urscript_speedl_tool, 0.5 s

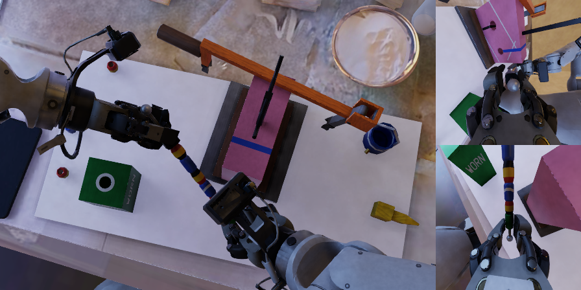R 17 791 45, -58 71 40, 69 17 70, 17. L -74 708 158, 88 44 -16, 37 -86 -34, 24. Camera 864, 0 98 20, 100 0 0

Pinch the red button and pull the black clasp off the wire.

speedl(in_tool([0.000, -0.002, 0.000, 0.00, 0.00, 0.00]), a=5) # right
rq_move(255) # right
speedl(in_tool([0.009, -0.001, -0.015, 0.00, 0.00, 0.00]), a=5) # left
rq_move(255) # left
